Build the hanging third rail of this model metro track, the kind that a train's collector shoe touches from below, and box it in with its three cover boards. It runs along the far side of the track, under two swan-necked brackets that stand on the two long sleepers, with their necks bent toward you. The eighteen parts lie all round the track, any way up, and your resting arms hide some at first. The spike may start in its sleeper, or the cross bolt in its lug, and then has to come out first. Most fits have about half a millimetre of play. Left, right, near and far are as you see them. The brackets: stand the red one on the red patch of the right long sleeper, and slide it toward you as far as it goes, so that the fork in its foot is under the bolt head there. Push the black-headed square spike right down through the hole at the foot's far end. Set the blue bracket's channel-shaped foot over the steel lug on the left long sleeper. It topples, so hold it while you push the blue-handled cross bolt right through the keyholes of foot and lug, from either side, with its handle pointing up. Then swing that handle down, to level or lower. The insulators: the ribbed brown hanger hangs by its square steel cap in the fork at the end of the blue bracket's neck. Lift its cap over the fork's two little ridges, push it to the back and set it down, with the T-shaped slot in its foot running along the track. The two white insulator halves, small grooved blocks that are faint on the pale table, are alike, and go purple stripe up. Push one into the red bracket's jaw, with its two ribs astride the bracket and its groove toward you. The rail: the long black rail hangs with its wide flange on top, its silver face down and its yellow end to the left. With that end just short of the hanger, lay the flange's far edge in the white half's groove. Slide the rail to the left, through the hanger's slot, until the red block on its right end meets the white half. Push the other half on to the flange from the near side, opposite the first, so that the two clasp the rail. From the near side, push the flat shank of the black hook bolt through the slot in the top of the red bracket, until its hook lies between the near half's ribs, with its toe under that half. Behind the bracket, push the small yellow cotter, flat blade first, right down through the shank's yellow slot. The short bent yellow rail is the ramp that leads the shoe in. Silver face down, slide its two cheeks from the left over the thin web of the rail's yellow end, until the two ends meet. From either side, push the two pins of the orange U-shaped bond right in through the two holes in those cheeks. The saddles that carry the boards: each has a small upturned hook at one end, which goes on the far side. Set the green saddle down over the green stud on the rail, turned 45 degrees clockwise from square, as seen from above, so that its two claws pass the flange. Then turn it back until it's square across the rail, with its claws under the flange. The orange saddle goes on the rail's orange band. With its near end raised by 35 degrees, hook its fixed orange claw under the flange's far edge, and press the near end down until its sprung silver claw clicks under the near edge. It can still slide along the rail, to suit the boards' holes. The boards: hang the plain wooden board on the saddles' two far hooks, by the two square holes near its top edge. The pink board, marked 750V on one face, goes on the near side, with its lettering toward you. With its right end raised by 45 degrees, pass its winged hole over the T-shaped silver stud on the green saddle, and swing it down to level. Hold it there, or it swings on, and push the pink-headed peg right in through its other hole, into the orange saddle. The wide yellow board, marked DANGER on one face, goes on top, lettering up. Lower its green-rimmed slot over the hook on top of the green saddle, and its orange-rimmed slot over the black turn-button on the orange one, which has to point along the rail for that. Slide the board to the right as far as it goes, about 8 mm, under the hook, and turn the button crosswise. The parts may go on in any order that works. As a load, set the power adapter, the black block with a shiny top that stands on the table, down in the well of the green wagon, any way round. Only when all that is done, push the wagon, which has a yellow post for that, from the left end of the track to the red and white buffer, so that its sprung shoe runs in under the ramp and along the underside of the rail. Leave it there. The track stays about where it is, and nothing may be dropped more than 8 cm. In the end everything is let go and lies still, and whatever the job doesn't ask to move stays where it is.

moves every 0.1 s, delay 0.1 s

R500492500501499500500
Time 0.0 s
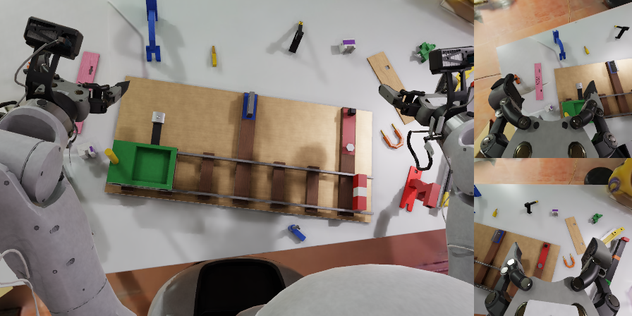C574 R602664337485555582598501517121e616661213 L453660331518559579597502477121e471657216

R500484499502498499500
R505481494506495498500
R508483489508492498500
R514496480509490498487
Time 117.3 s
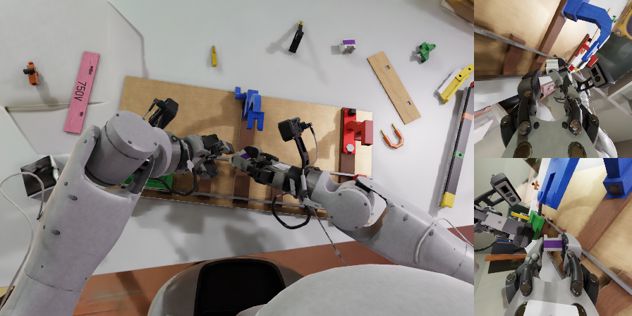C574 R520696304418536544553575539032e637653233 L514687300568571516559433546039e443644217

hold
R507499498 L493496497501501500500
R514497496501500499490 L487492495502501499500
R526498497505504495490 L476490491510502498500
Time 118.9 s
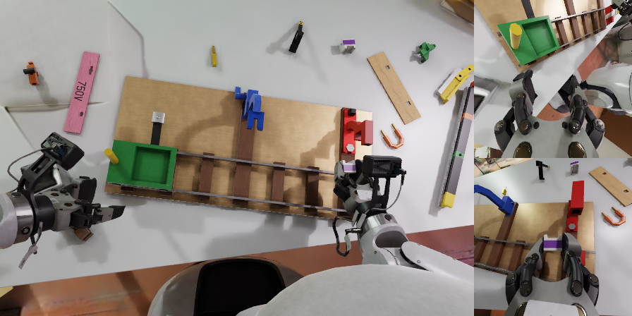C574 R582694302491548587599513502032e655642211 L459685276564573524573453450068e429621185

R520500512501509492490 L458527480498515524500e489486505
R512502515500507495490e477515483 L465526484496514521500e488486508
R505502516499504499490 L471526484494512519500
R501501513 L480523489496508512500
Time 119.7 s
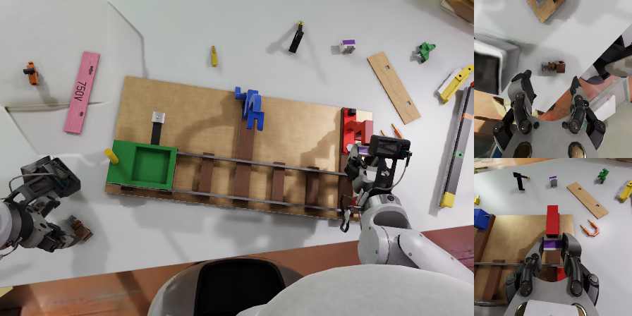C574 R591693311506547588600502491032e644649202 L437702267532595505571480432071e424615189

Re496502495 L501501501
Re496502496 L501499502
hold
hold
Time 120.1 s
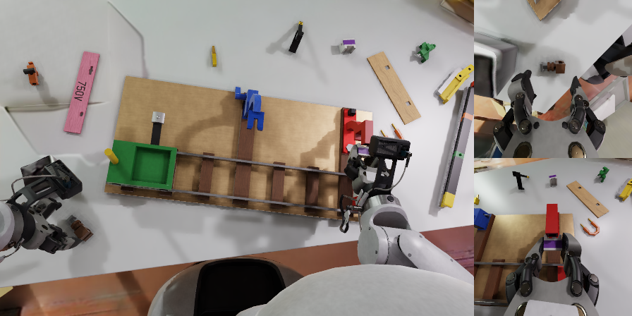C574 R590693311507547588600503491032e642649201 L437703266532595505571480432071e424615190

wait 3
Re491503491
Re491503491
R501501502
R500500507
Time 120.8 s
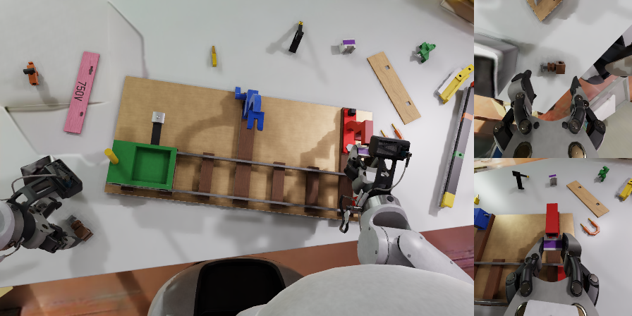C574 R591693311507547588600503491032e640650199 L437703267532595505571480432071e424615190

R500500509e485506493
R500499510e480508490
R502501508
R502500509
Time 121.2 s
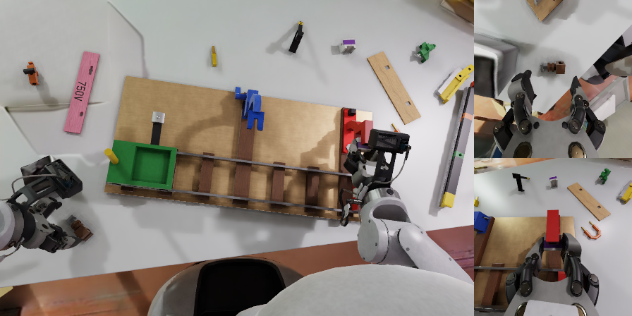C574 R590693314506547588600503491032e637652198 L437703267532595505571480432071e424615190

R501500509
R501499509e483506493
R501500506e481506490
R502501504
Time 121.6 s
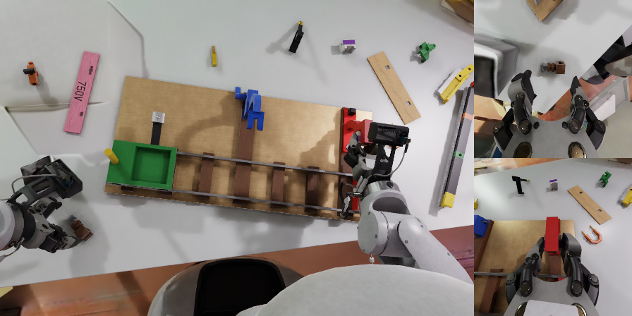C574 R591693318506547588600503492032e634653198 L437703267532595505571480432071e424615190

R502501504
R502501505
R502501506e487504497
R502501505e488503496
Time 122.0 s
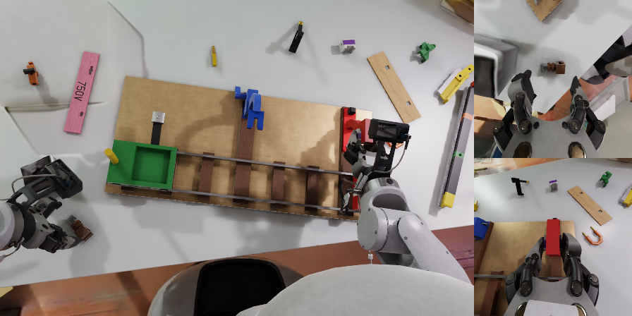C574 R591693320506547588600503492032e631654198 L437703267532595505571480432071e424615190

R502501501
R502501500
R502501500
R502501500
R502501500
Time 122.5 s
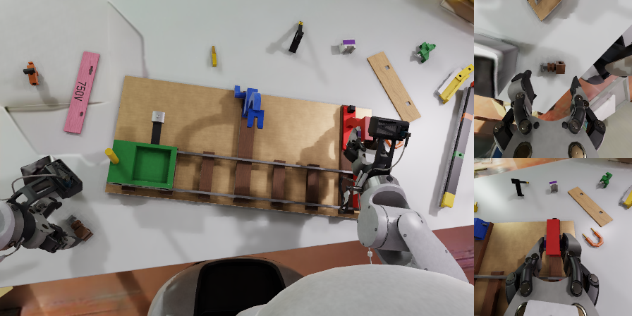C574 R591693320506547588600503491032e629655198 L437703267532595505571480432071e424615190

R502501500
R502501500
R502501500
R502501500
R502501500
R502501500
R502501500
R502501500
R503501499
R503501499
R503501500
hold
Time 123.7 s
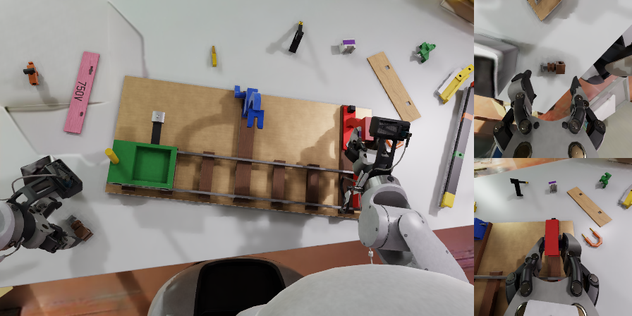C574 R591693320507547588600503491032e629655197 L437703267532595505571480432071e424615190

hold
R500501500
R500501502
R500501502
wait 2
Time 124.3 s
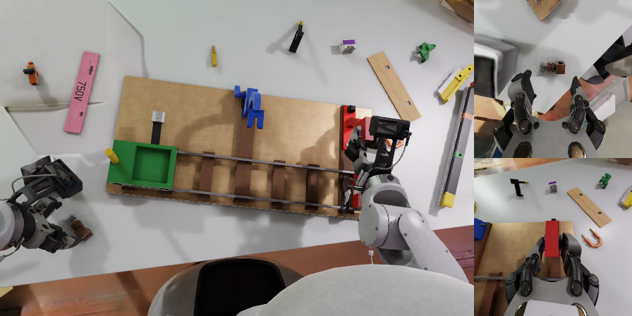C574 R591693321507547588600503491032e628655197 L437703267532595505571480432071e424615190

hold
R500501501
R500501502
R500501502
R500501502
Re494501498
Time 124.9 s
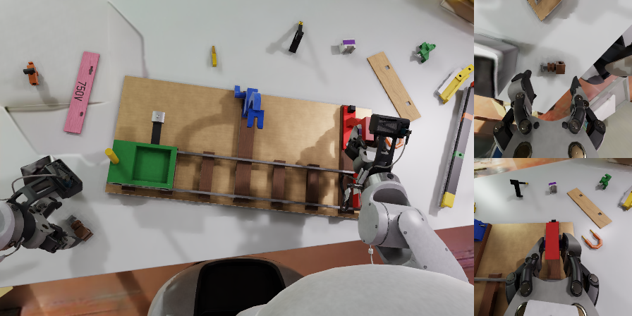C574 R591693322507547588600503491032e628656198 L437703267532595505571480432071e424615190

Re494501497
hold
hold
hold
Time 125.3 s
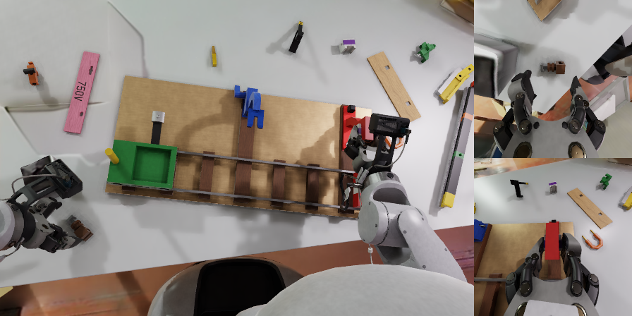C574 R591693322506547588600503491032e627656197 L437703267532595505571480432071e424615190

hold
R501501500500500500515
R501501500500500500515
R501501500500501500512
R499498501
R499498501
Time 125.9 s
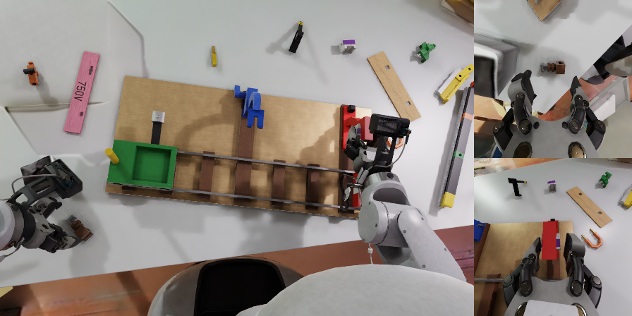C574 R592694322507547588599503490045e627656197 L437703267532595505571480432071e424615190

R499498500
R499498500
R499497498
R499497495
R499495489
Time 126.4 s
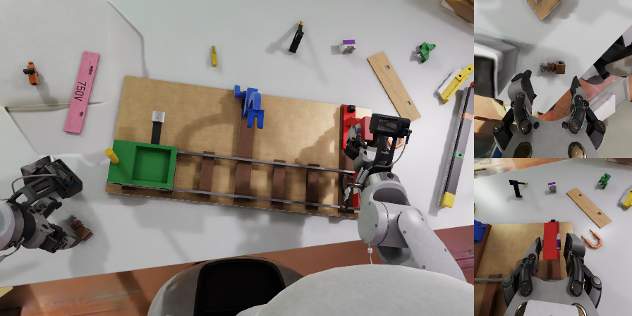C574 R592693321507547588599503490046e627656197 L437703267532595505571480432071e424615190

R500494486
R500496490
R500497492
R500496492e496497489
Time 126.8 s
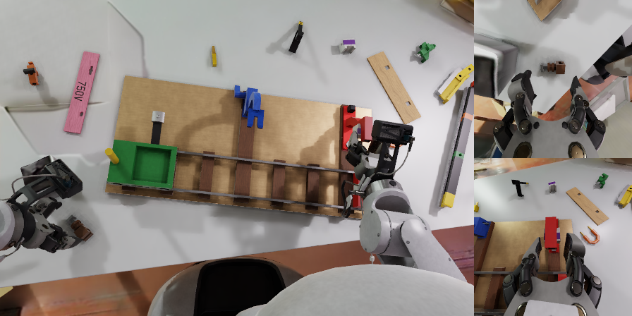C574 R591691317507547588599503490046e627654194 L437703267532595505571480432071e424615190

R499497492e495497488
R501498493
R501497493
R501497494
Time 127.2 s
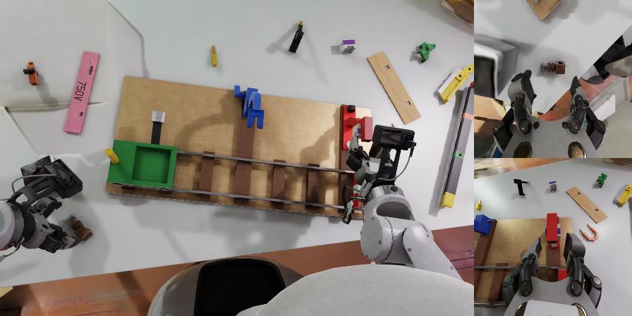C574 R591689314507547588599503490046e627653190 L437703267532595505571480432071e424615190

R501497494
R501498496
R500500498e496499495
Re496500496
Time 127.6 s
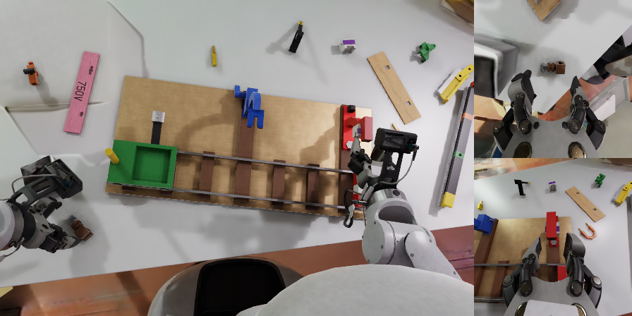C574 R591688313507547588600503491046e627652189 L437703267532595505571480432071e424615190

hold
hold
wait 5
L503509501
L506517502501501500500
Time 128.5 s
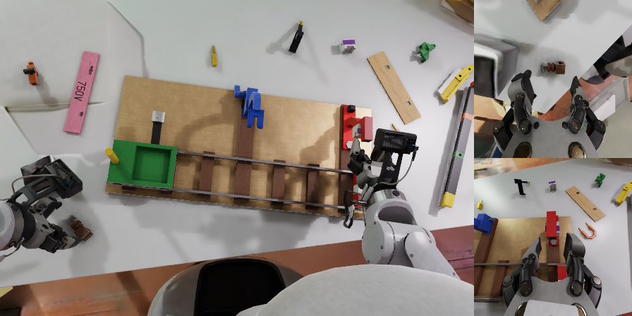C574 R591689313507547588599503490046e626652188 L437704267532595505571480432071e424615190

L507518501
L507516501e495496508
L505513501e491491510
L502511498
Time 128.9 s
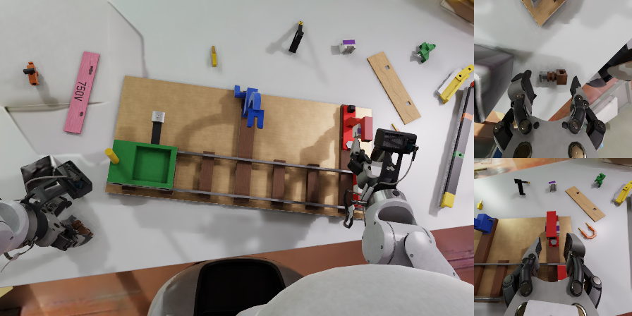C574 R591689313507547588599503490046e626652188 L440710268533594507570480432071e424617192

L502508499
L501505500
L501503500500499500460e495494505
L500501500500499500460e495493504
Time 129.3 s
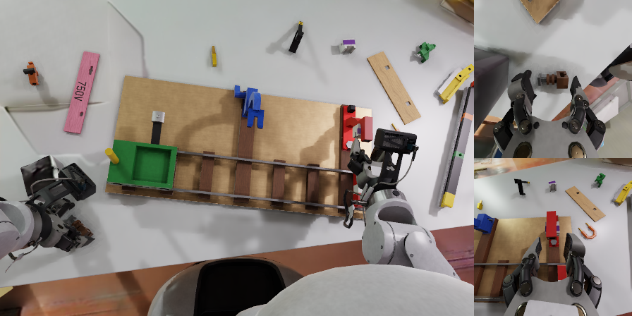C574 R591689313507547588599503490046e626652188 L441713268532594507571481432058e423616194

L499501497499501500460
L500501498499501500460
L500501499499500500460
L500498499
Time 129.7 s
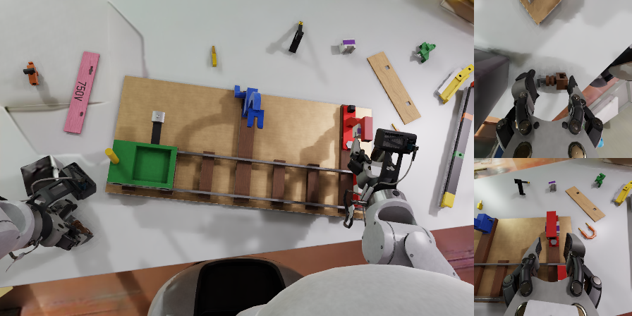C574 R591689313507547588599503490046e626652188 L441713268532594506570480432058e422615195

L499495499
L499488500
L499484500e491479501
L500480500e490475501
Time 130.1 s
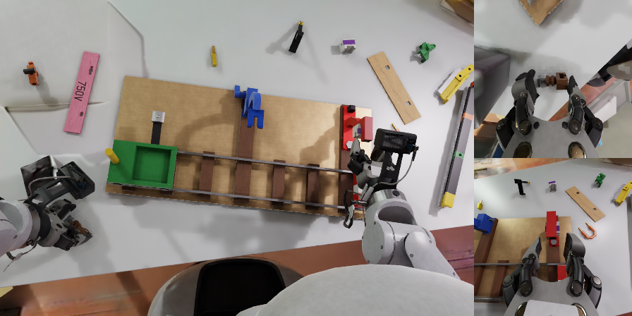C574 R591689313507547588599503490046e626652188 L441709268532594506571480432058e420612194

L500477498
L499486499
L499496500
hold
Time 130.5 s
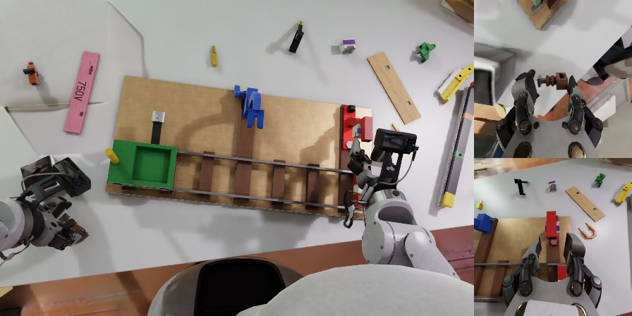C574 R591689313507547588599503490046e626652188 L441703268532595506570480432058e418606194

hold
R502495494 L500491499
R504490488500499500500 L500484499
R514488485500497498500 L503480503502501500490
R523488484500495497500 L506479504503501500490
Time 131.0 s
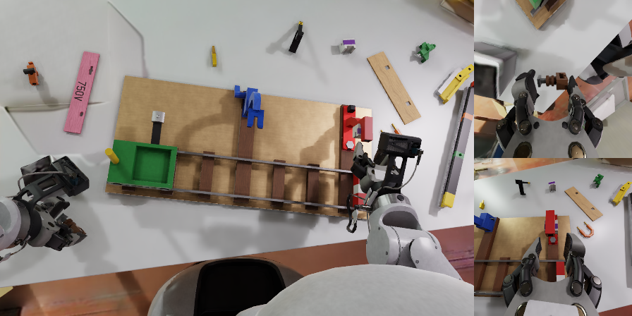C574 R592686310506547588600503491046e629650186 L441699267532595505570480432058e418605193

R529490488499488493500 L517485512507502500490
R532492492498482490500 L526492519510504499490e500501500
R534494496499476486500 L539492526514507497490e500504503
R532495498499472484500 L545491530516508498490
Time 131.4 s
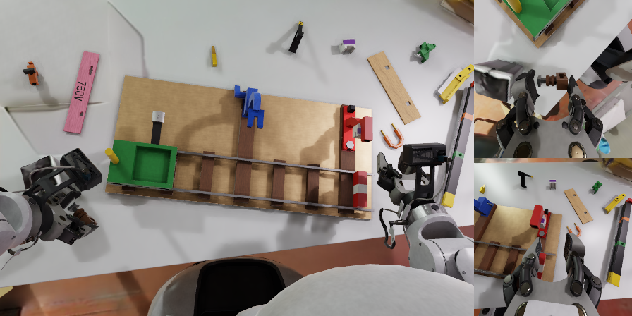C574 R602683305492549587599494512046e645638182 L449694273533593515567488427058e419605191

R533497500498471483500 L551487531518509497490
R533499502498470483500 L553485530519509497490
R533500503498471483500 L553482528519509497490
R533501504497472484500 L553480526519510497490
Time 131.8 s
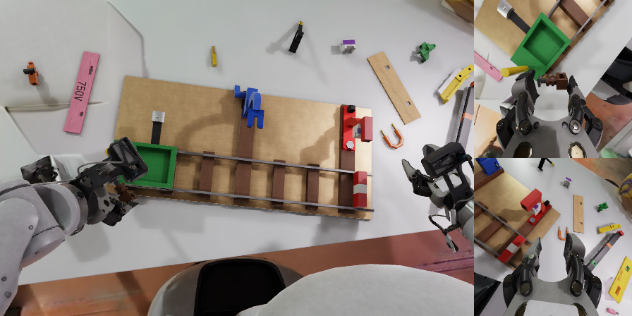C574 R614682304467556576581475553046e664619188 L469689285539586534557507418058e420610192

R532501506497471484496 L552479525520510498490
R533501508498471484500 L553479523520510499490
R532502509498472484500 L554481522522509501490
R531502510498472485500 L554483522523509502490
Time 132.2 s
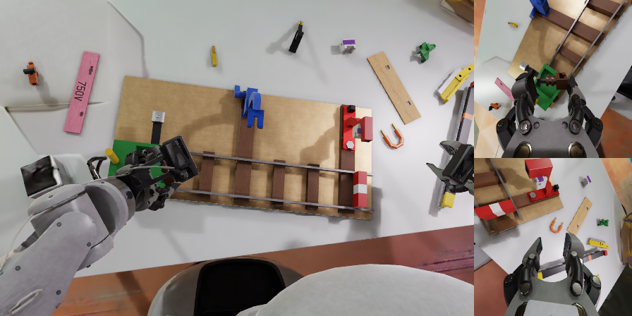C574 R626683305452568555543464583042e672608199 L489681295545573552545532417058e423618195

R529502512498471485500 L550492518523508505490
R529503514498471484500 L544499518523506509490
R527503515498471485500 L540511514523505513490
R526504515498471485500 L536518514524503515490
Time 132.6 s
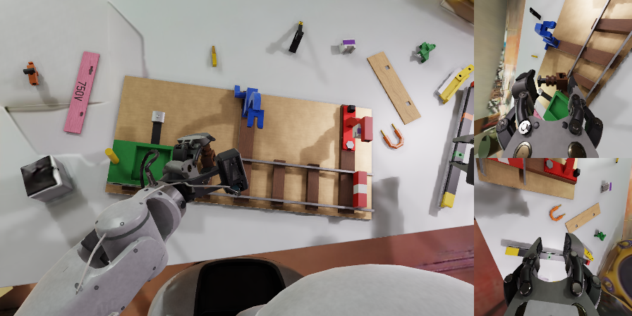C574 R639685308450582528491462592042e676597220 L508679304541554574528569434058e433632198

R526507513497470484500 L533522508524501516490
R525508514496470484500 L529520506525500517490
R525509515496470484500 L528515501525501515490
R524510515497470484500 L528509498527502513490
